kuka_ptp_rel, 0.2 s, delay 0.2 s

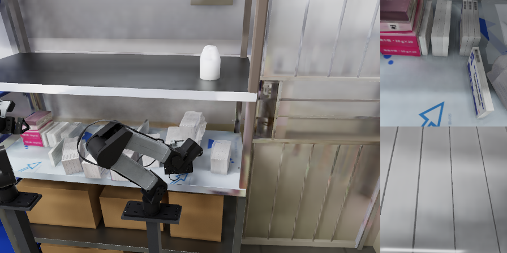R joints -46 52 12 -15 -44 -45, 221 -341 69, 79 18 -58, 23 -97 1, 68. L joints 43 28 42 -56 34 25, 189 325 230, 83 1 -55, 2 -100 2, 98. Camera -750 -506 783, 88 10 -47, 11 -99 0

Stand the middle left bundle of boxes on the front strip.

R: PTP_REL {A1 0.23, A2 -0.38, A3 0.32, A4 -0.83, A5 0.30, A6 0.09}
R: GRIP(27.7)
